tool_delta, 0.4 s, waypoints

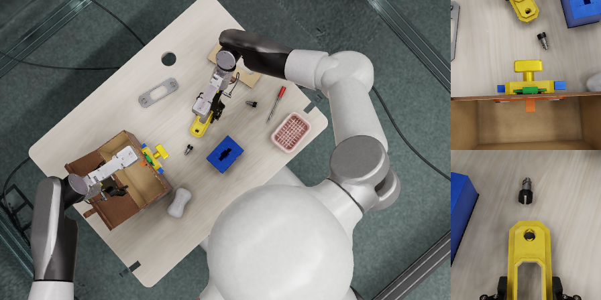R -62 1391 201, -31 77 -56, -88 0 48, 46. L -308 1236 0, 21 97 15, 58 0 -81, 69. Camera 1421, 0 100 6, 100 0 0

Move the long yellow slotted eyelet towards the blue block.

R498500509500500499454 L499500500500500500501
